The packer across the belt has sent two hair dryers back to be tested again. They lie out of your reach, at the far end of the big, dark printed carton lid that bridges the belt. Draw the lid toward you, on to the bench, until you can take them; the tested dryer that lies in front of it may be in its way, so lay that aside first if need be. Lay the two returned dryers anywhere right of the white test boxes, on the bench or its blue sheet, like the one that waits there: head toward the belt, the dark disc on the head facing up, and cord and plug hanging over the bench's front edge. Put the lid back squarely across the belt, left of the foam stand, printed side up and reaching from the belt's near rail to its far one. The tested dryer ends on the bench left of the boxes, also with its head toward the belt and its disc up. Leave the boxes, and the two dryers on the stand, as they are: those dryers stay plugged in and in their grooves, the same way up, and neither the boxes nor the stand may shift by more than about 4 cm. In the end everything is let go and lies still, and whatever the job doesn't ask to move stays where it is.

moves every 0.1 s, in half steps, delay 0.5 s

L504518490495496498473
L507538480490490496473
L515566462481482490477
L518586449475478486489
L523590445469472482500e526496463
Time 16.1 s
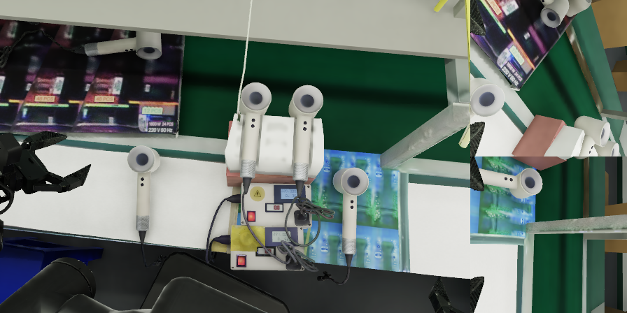C574 R623720251501557582600502497094e550712169 L413721321559559555568500427095e385690202

L526586448466468481500e522498474
L527576450465470482500
L530564457464468480500
L531554470468468480500
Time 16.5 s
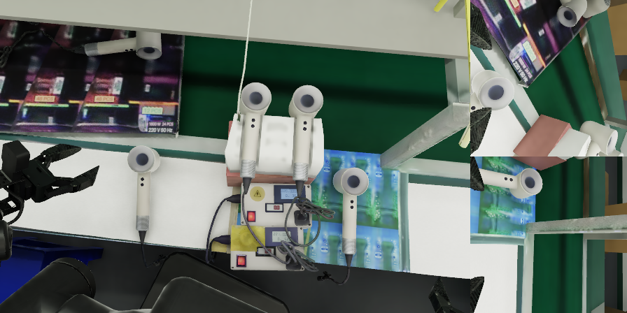C574 R623720251501557582600502497094e550712169 L415731316557561555575490434068e389690198

L531550475470468480500e539530510
L525538481476476484500e521518509
L511528485484484492500
L505512496492492497500
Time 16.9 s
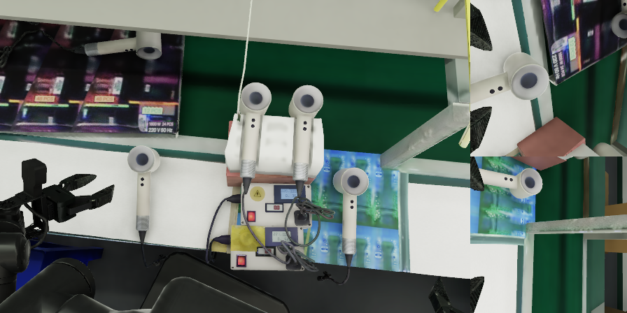C574 R623720251501557582600502497094e550712169 L420750305552569550585463463067e396693194

hold
hold
hold
hold
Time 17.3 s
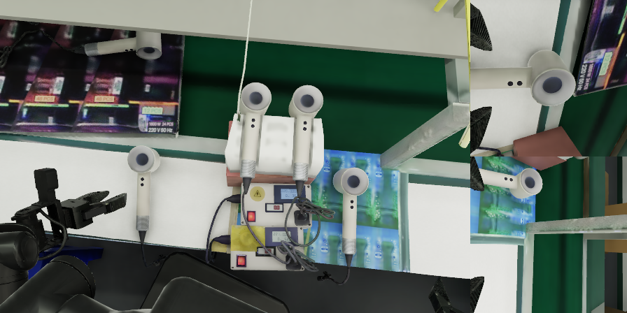C574 R623720251501557582600502497094e550712169 L425758300551572547585450484067e402698195

L510516503
L520534507
L537554511500502500500
L547566515501504502500e484498509
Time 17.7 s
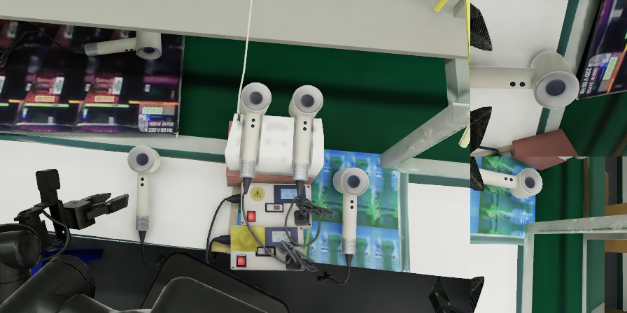C574 R623720251501557582600502497094e550712169 L425759300551572547585449487067e404699196

L551562518e477500518
L541558516
L534546521
L531534522e485506526
L516518513502500499460e480498515
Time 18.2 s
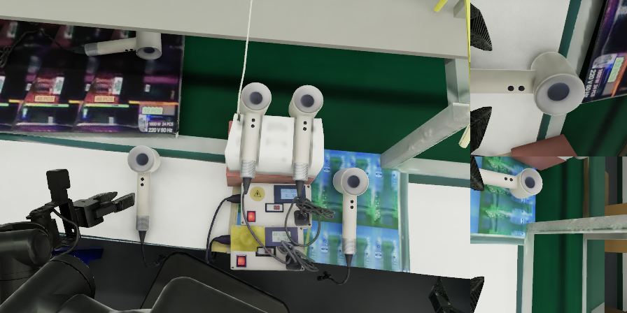C574 R623720251501557582600502497094e550712169 L431768304550572548586450486067e405701198

L506508498500502500460
L501504493498502501460
L501502497500502500460
L501502497500500500462
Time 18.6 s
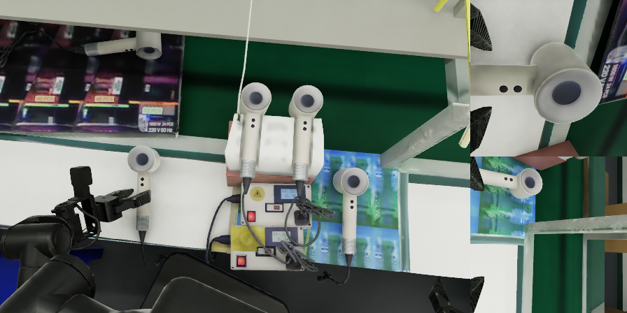C574 R623720251501557582600502497094e550712169 L438777308550572547585450486067e403702201

L501502497500500500462
L501502497498500501462
hold
hold
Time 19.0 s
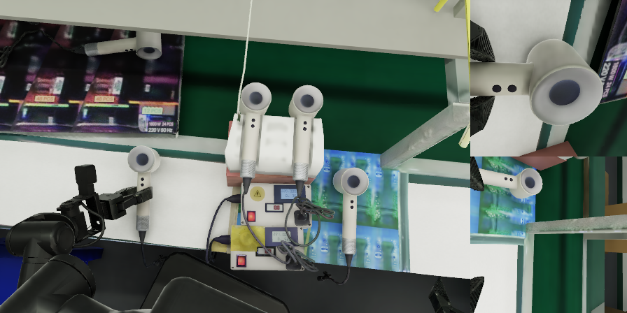C574 R623720251501557582600502497094e550712169 L438778308551572547585450485038e401702203

hold
hold
hold
hold
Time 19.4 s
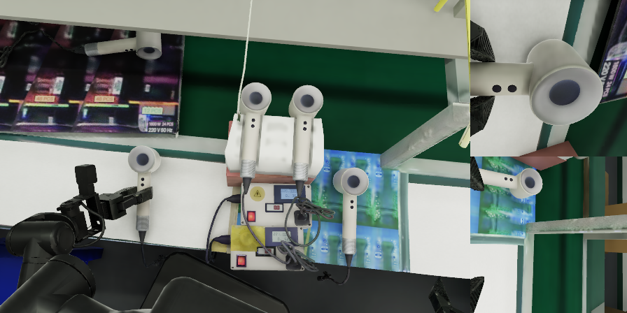C574 R623720251501557582600502497094e550712169 L438778308551572547585450485038e401702203

L500482494
L498462490
L531444487504502498490e484482483
L565436489506504498490e488484481
L606458479503510497490
L627478483503510497490
L627488487502508495490
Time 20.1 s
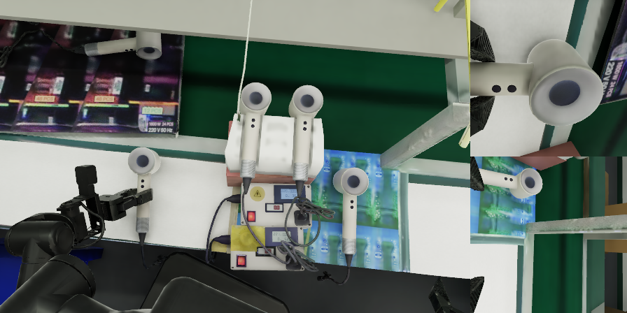C574 R623720251501557582600502497094e550712169 L438777305550574545586450486038e401701202

L611492496504508494490e505512517
L572510507503504497490e478504526
L543530511
L519536514
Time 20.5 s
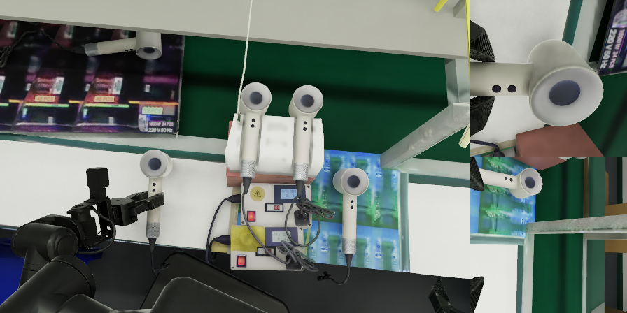C574 R623720251501557582600502497094e550712169 L452770301551574543585451483038e401700199

L513528516e475502528
L506512515504502498530e472496522
L502500510504502498530
L501496508502500499527
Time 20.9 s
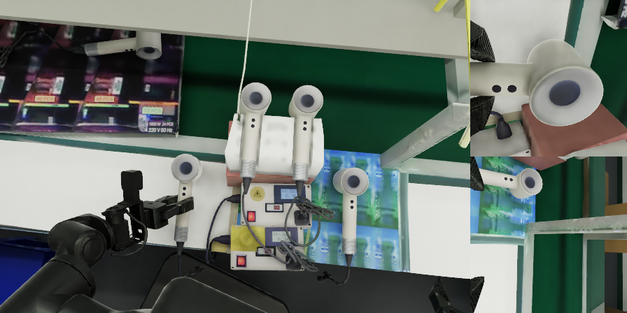C574 R623720251501557582600502497094e550712169 L469773299554573541584450480038e403702202

L499496507502500499513
L499496507
L499496507
L500498504
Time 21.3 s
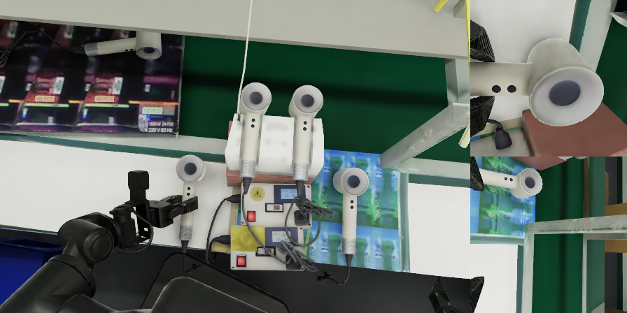C574 R623720251501557582600502497094e550712169 L472778301555573541583449479055e400703206

hold
hold
hold
hold
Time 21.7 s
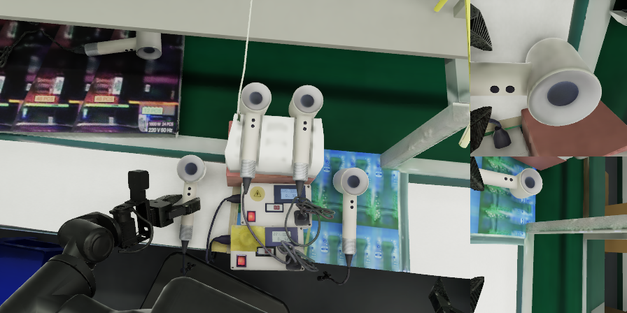C574 R623720251501557582600502497094e550712169 L472778301555572541583448479067e400703206

hold
hold
hold
hold
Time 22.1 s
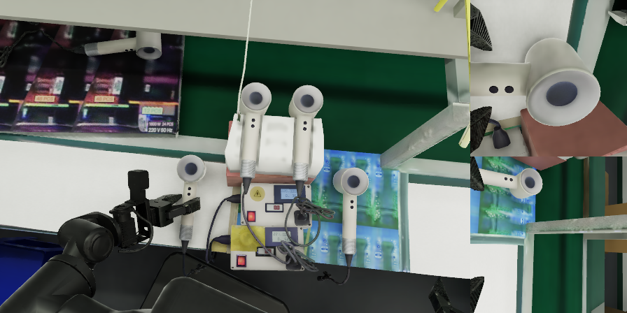C574 R623720251501557582600502497094e550712169 L472778302555572542583449479067e400703206

hold
L488486492
L478472483
L457450468
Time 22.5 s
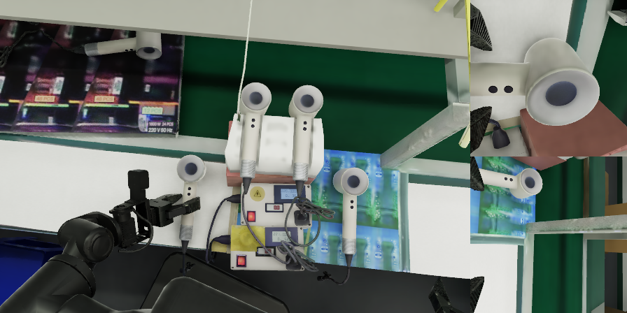C574 R623720251501557582600502497094e550712169 L472778302555572542583449479067e400703206

L440432458500498500500e428426460
L414444490501480487460e436422455
L395466517499466472460
L389490541497456467465
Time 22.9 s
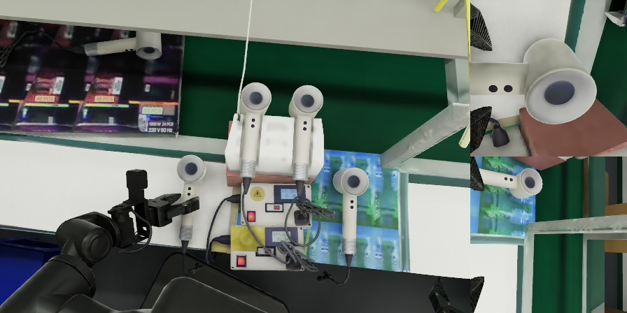C574 R623720251501557582600502497094e550712169 L470775301556572542583448479067e397700204

L395500556498452464483
L400500562499452461494e499498498
L402500566501452461500e491500510
L401508560500454463500
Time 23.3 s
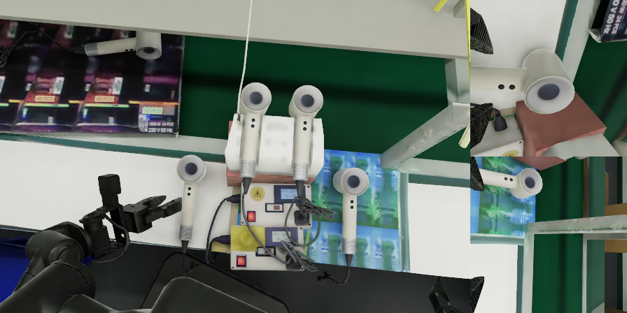C574 R623720251501557582600502497094e550712169 L459763299558566548579441485050e390691198

L403508563499452461500
L396510573502454462500e501526534
L391516577502456462500e490526549
L396532573499464470500
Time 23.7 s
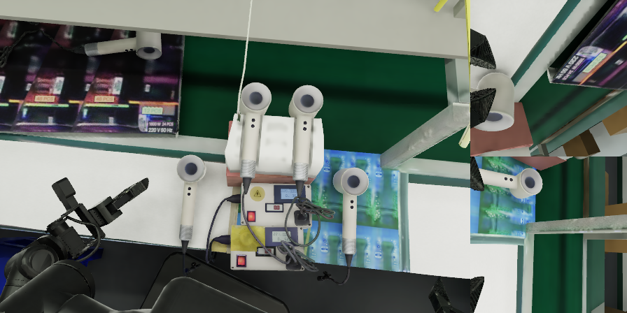C574 R623720251501557582600502497094e550712169 L438760311555549568560420508025e392690194

L398540574500470474500
L405538569502476480500
L413538563502480484500
L439530546499486487500e487512564
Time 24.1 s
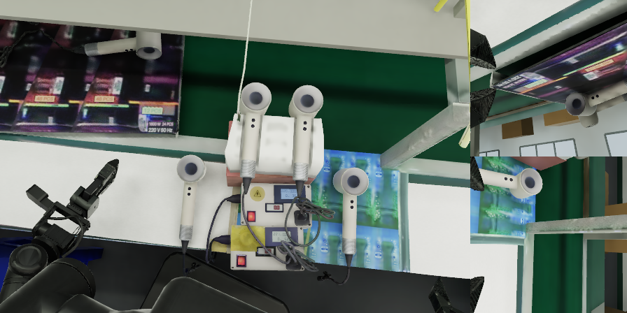C574 R623720251501557582600502497094e550712169 L414762327539533586525406524025e393695201

L461520531499490492500e488504546
L486512512
L499506503
hold
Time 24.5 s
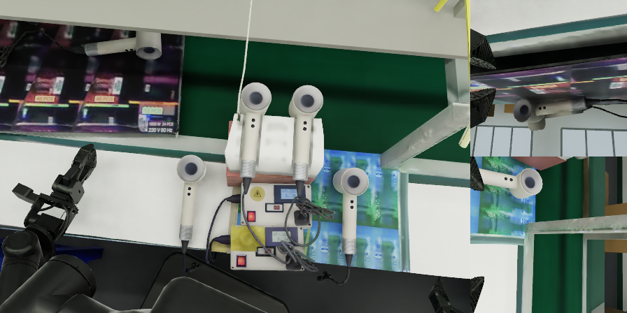C574 R623720251501557582600502497094e550712169 L397769339529527592507404526025e391700212

hold
hold
L499506520
L497512540
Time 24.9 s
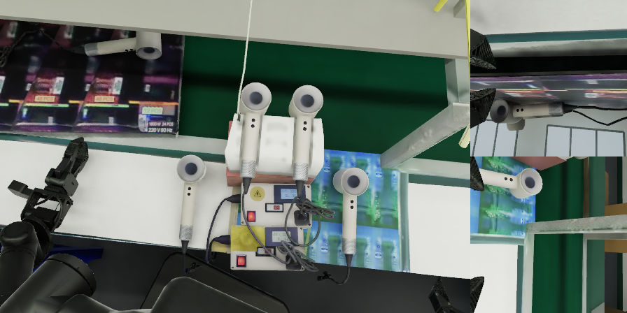C574 R623720251501557582600502497094e550712169 L389772344524526593501404526025e390702221

L501510560
L504512569
L507510564
L506506556
L504504531500500500474
L502500510500500500474
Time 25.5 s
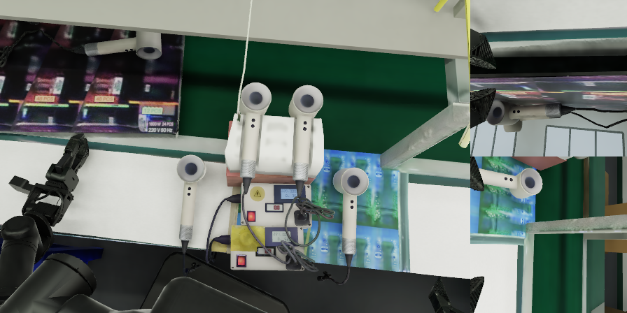C574 R623720251501557582600502497094e550712169 L389774349524526593501404527025e390703226

L502502499500500500483
L502502499500500500488
L500502500500500500488
L500502500500500500488
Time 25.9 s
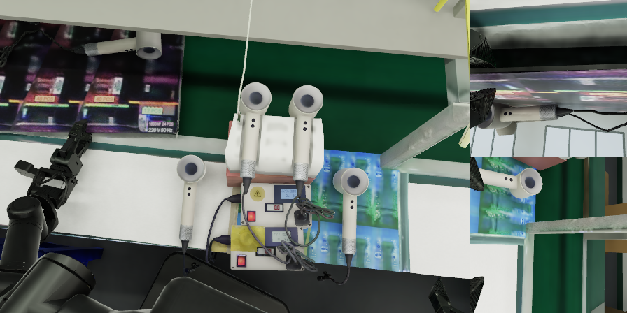C574 R623720251501557582600502497094e550712169 L389776361524526593501404527021e391704238

hold
L500500500
hold
hold
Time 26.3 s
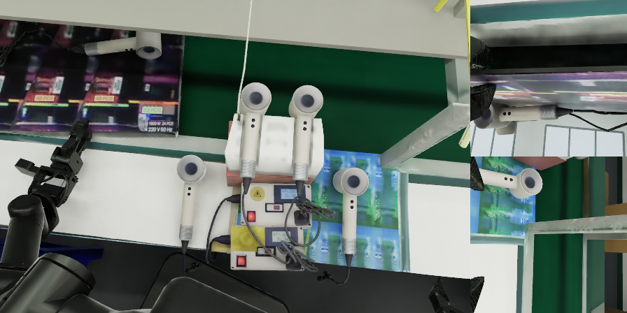C574 R623720251501557582600502497094e550712169 L389776361524526594501403526013e391704239

L496496484506500500490
L490494470513500499490
L483500453511500500489
L480510439507500501491
L474510426504500500492
L469510413500500500493
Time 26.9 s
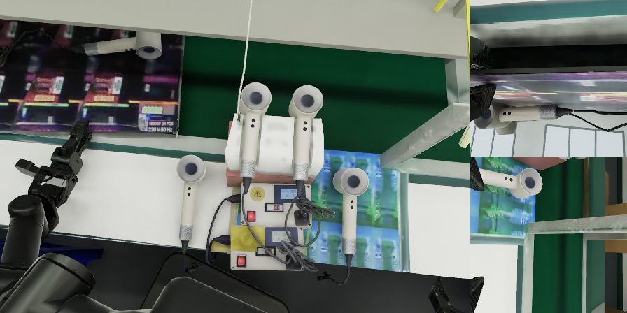C574 R623720251501557582600502497094e550712169 L389775361524524594501403525012e391704239

L466510406
L466510401
L468510401
L471508402
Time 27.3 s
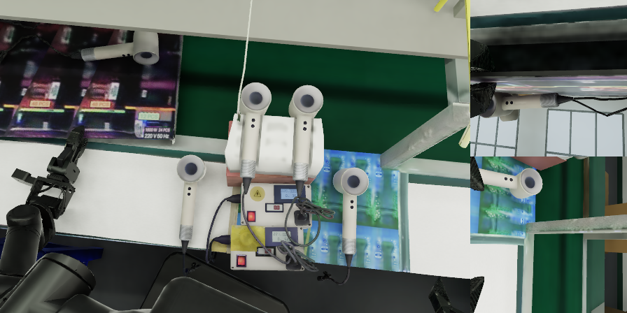C574 R623720251501557582600502497094e550712169 L387773354525515596500401516007e390703235

L472510399
L474510398
L476510399
L478510399e503484454
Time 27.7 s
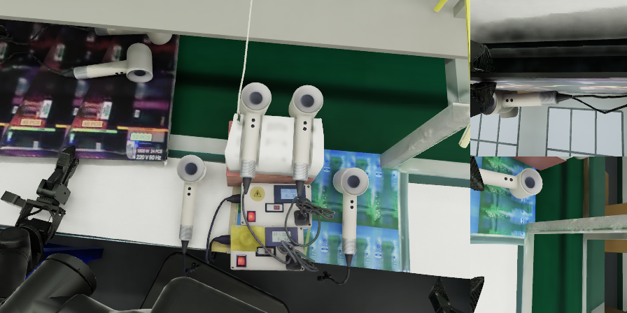C574 R623720251501557582600502497094e550712169 L382773337525514596500401515006e388701225

L478510399e503484455
L476508399
L475508400
L476508398
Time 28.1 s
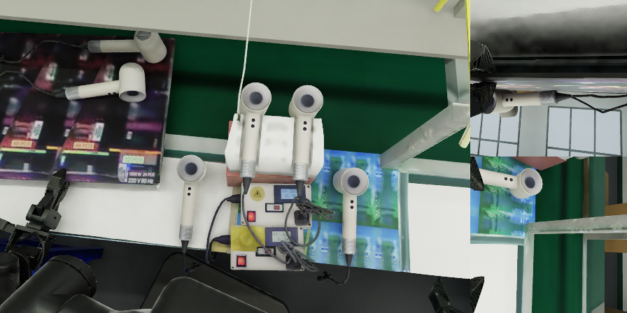C574 R623720251501557582600502497094e550712169 L377773317525514596500401515006e386696213

L478512397
L479512396
L479514396
L479514396
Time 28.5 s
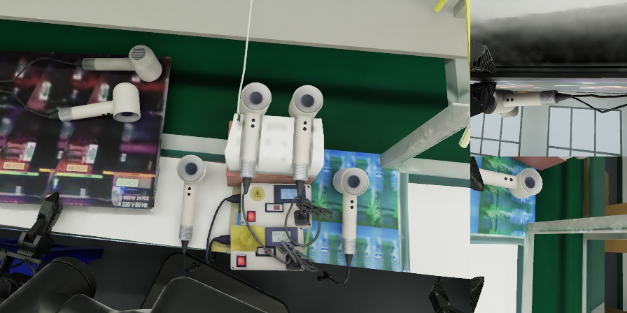C574 R623720251501557582600502497094e550712169 L374773302525514596500401514006e386694207

L484514414
L488512434
L493508462
L496508480
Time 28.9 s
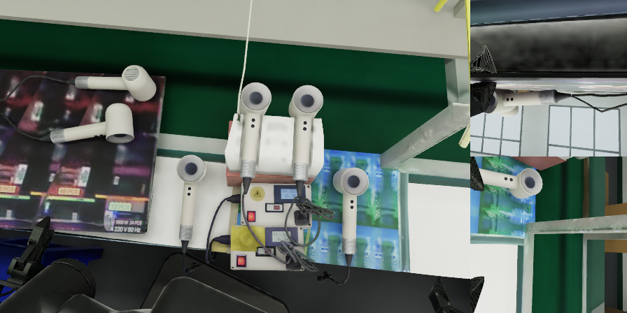C574 R623720251501557582600502497094e550712169 L370774284525513596500401514006e386691203

L497504488
L497504488
L497504488
L498504490
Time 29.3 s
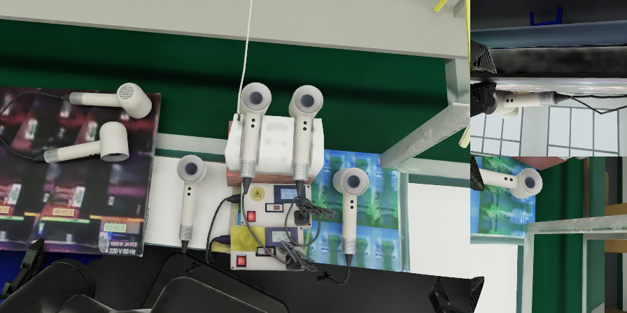C574 R623720251501557582600502497094e550712169 L368775271524514596500401515006e386690202

L499504492
L499504492
L500502494
L498502496
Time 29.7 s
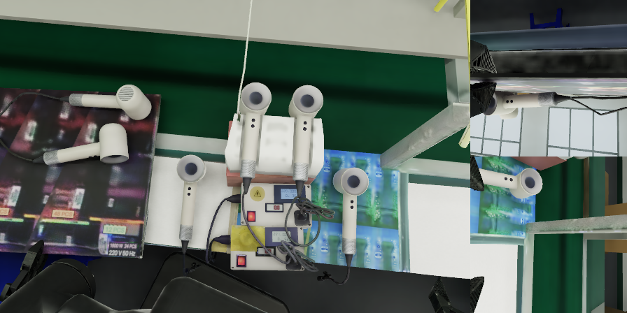C574 R623720251501557582600502497094e550712169 L367775270524515596500401515007e386690202

hold
hold
hold
hold
